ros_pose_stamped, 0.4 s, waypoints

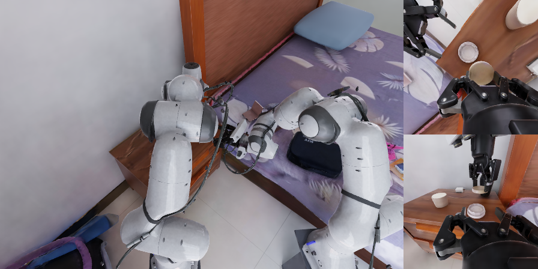R 587 99 55, 56 81 -18, 82 -57 -3, 89. L 671 192 80, 1 -1 -100, 3 100 -1, 73. Camera -208 215 1053, 62 -5 -79, -7 -100 0
right_pose: {position: {x: 0.5874, y: 0.0992, z: 0.0548}, orientation: {x: -0.685, y: -0.349, z: -0.561, w: 0.306}}
right_gripper: {position: 0.0886}
left_pose: {position: {x: 0.6713, y: 0.1921, z: 0.0799}, orientation: {x: 0.014, y: 1.000, z: -0.005, w: 0.004}}
left_gripper: {position: 0.0726}

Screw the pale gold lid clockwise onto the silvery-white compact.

right_pose: {position: {x: 0.5813, y: 0.1017, z: 0.0432}, orientation: {x: -0.690, y: -0.359, z: -0.556, w: 0.293}}
right_gripper: {position: 0.0884}
left_pose: {position: {x: 0.6739, y: 0.1875, z: 0.0731}, orientation: {x: 0.016, y: 1.000, z: -0.001, w: 0.002}}
left_gripper: {position: 0.0324}
